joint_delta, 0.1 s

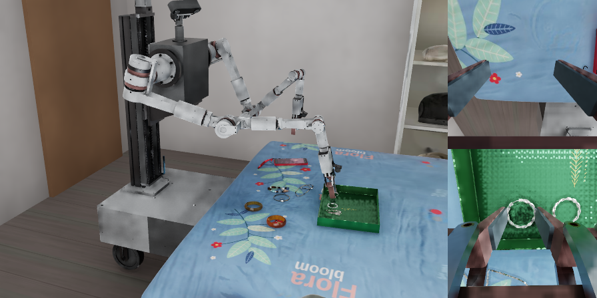R joints 163 -99 -97 -19 6 78 7, 803 -138 60, 24 8 -97, 6 -100 -7, 38. L joints -112 -85 103 -112 -12 135 -18, 511 412 120, -5 2 -100, -1 -100 -2, 78. Torso joints 331. Base. Head -26 50. Camera 1028 -1927 888, -34 87 -34, 93 37 0

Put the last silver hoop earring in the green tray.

R499500500507500494500514 E500500
